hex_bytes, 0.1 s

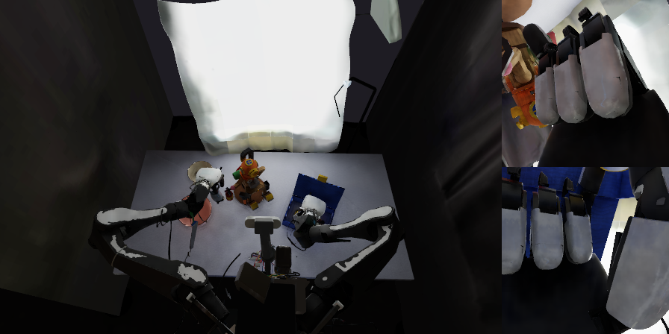R 194 1168 497, -50 77 40, -62 0 -79, 26, tips 33 100 74, 35 48 79, 22 77 10, 38 76 -3, 52 74 -17. L -141 1070 553, 65 76 1, -2 0 100, 44, tips 32 -103 76, 33 -33 78, 21 -71 12, 36 -70 -1, 51 -70 -13. Camera 1200, -1 85 53, 100 2 0

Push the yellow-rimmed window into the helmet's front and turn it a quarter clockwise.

7CD8007C3800800800FFF8008008008008008008008008008008008008008008008008008008008008007A6800800800800800800800800800800800800800800800
